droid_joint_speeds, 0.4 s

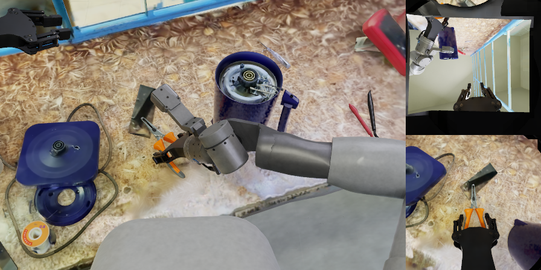R joints 89 29 -100 -102 116 34 -38, 465 61 16, 45 42 -79, 69 -72 0, 67. L joints -115 73 95 -87 99 -33 49, 510 233 333, 52 -78 -34, 84 55 0, 29. Camera 19 6 803, 52 -2 -85, 0 -100 3

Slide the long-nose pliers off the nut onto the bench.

[0.07, 0.01, 0.04, -0.02, 0.09, 0.05, -0.03, 0.08, 0.00, 0.00, 0.00, 0.00, 0.00, 0.00, 0.00, 0.59]
